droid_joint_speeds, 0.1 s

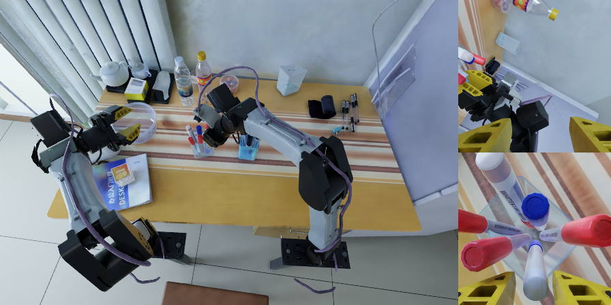R joints 42 114 95 -44 -11 -15, 338 90 132, 21 45 -87, 87 -49 -4, 27. L joints 41 66 55 -38 76 -71, 286 296 285, 75 -63 -18, 43 27 86, 43. Camera -91 18 826, 47 1 -88, 5 -100 1

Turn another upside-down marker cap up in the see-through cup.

[0.06, -0.09, -0.09, 0.11, 0.09, 0.09, 0.77, 0.00, 0.00, 0.00, 0.00, 0.00, 0.00, 0.54]
